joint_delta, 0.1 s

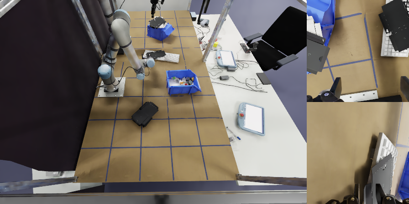R joints 93 -61 136 -166 -34 174, 389 4 30, -4 82 -57, -14 56 82, 28. L joints -88 -84 -91 -100 92 12, 431 261 369, -9 3 -100, -17 -99 -2, 87. Camera 421 -1131 1018, 0 49 -87, 100 -1 -1

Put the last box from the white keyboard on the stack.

R509512496480500516490
